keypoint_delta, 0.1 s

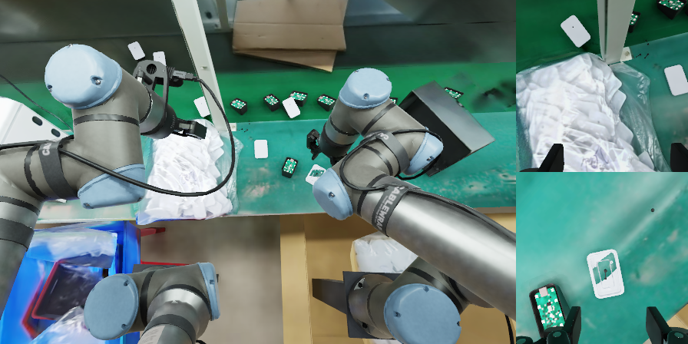R 172 645 286, 0 100 -1, 72 -1 -70, 58. L -196 509 312, 7 94 34, 98 0 -20, 88. Camera 765, -2 93 37, 100 2 0

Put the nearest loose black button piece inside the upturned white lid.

R497467492478499522521499480 L500500500495500501504500499
